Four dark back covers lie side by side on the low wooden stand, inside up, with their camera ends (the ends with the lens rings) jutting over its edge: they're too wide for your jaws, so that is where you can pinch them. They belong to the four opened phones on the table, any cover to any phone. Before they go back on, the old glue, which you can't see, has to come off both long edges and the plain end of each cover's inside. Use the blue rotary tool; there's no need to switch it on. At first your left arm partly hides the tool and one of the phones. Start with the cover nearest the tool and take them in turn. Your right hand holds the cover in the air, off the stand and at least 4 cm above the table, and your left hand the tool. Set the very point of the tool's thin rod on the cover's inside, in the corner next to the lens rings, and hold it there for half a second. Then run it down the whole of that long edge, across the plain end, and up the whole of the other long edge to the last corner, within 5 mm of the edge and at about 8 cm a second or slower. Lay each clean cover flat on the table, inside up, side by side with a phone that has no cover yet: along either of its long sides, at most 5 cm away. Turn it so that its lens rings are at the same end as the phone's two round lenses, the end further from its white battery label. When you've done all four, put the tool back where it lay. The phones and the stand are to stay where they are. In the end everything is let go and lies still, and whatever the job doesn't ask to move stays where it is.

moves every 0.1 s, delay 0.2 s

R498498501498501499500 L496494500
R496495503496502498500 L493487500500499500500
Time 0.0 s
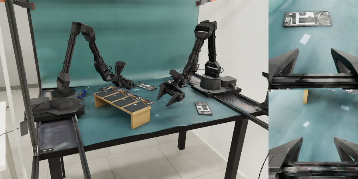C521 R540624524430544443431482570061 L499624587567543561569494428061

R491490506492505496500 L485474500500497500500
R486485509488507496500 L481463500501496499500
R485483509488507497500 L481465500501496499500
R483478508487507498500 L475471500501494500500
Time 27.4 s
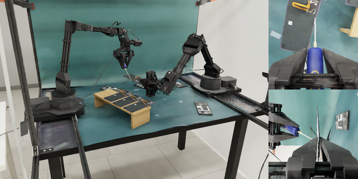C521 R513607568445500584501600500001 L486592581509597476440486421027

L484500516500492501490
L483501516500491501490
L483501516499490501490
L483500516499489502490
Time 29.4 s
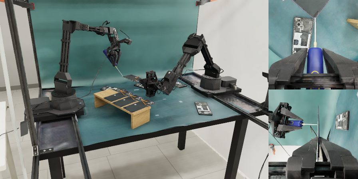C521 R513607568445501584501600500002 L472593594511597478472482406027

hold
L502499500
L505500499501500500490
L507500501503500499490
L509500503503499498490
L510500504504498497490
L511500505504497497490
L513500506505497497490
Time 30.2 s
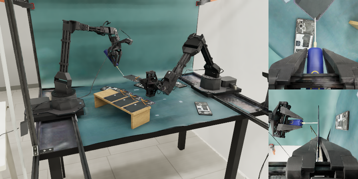C521 R513607568445501584501600500002 L475593595513598483474486404027

L513500506505497497490
L514500505505498497490
L513500505505498497490
L509500504504499498490
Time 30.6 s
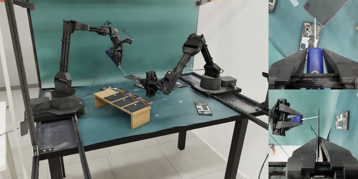C521 R513607568445501584501600500002 L479593597517598489477493403027

L507500504504499499490
L507500504504499499490
L508500504504499499490
L508499503504500499490
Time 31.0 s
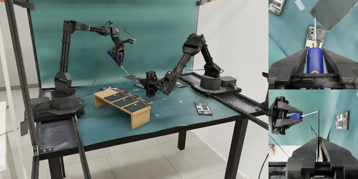C521 R513607568445501584501600500002 L481593599519598493479497402027

L507500503504500499490
L505499502503500500490
L503499501
L501499500
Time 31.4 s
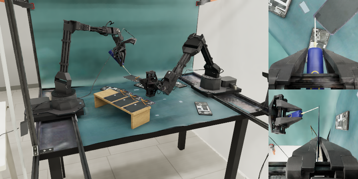C521 R513607568445501584501600500002 L483593599520598497479501402027

L501499501
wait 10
L501501499500496501490
L502501498501493503490
L505501495501498502490
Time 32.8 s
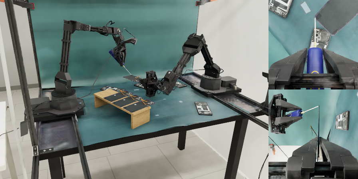C521 R513607568445501584501600500002 L484593600519598498481502402027

L507500493501506500490
L509500491501511499490
L510500489501514499490
L511500488501514499490
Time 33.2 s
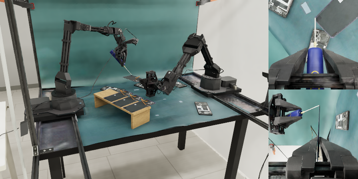C521 R513607568445501584501600500002 L486593598518598499476503403027

L512500487500514499490
L511500487500513499490
L511500487500512499490
L511500487500510499490
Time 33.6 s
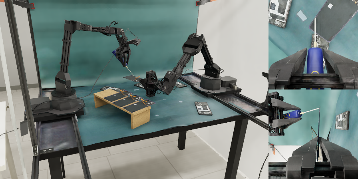C521 R513607568445501584501600500002 L490593594519598497461505408027

L512500486500510498490
L512500486499509498490
L512500485499509498490
L511500485499508499490
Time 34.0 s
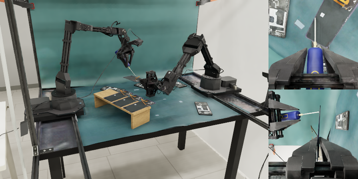C521 R513607568445501584501600500002 L494593590520598495452506412027

L511500485499507499490
L511500484499506499490
L511500485499506499490
L511500483498505499490
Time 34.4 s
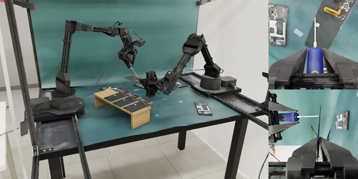C521 R513607568445501584501600500002 L498593585521597493445506417027

L511500483498504499490
L511500483498503499490
L510500484498503499490
L507500488
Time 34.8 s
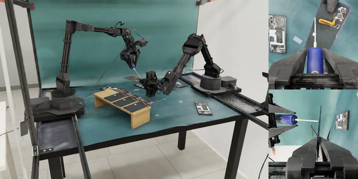C521 R513607567445501584501600500002 L502592580522597491441506419027

L505500489
L504501490498500500490
L505500489
L505500489
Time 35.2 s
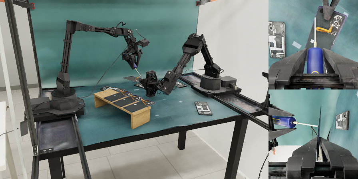C521 R513607567445501583501600500002 L504592577523597490441505420027

L504501489498500500490
L504501491
L503501492
L502501493
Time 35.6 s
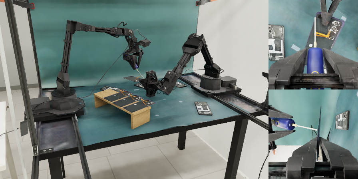C521 R513607567445501583501600500002 L506592575523597489441505419027

L501501494
L500501495
L500501496
L500501496
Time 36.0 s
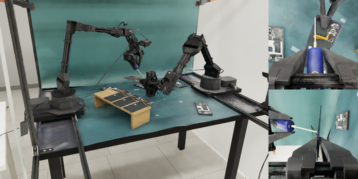C521 R513607567445501584501600500002 L506592574523597488441505419027

L499501496
L499501496
L500500497
L499501498
L499501498
L499501498
hold
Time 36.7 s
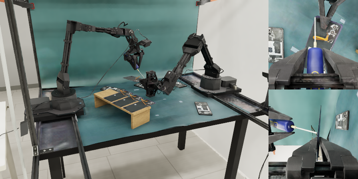C521 R513607567445501583501600500002 L506592574523596488441504419027

L501492503500500499490
L504483508501500497490
R505500506498500499499 L499474517501499496490
R511500511497501498499 L492468526501497496490
R519499520495501497499 L478474531498495498490
R525497526493501496499 L468479533496493499490
